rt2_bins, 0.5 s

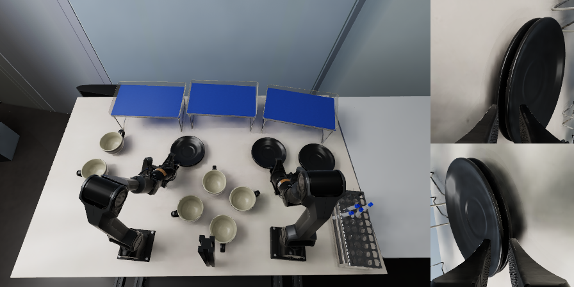R 295 -267 43, 79 7 -61, -61 -5 -79, 17. L 316 156 44, 70 -38 -61, 53 -29 79, 16. Camera -129 -18 986, 50 0 -86, 0 -100 0

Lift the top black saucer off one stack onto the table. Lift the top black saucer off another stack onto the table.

0 132 128 126 128 128 128 221 132 126 126 127 129 128 222
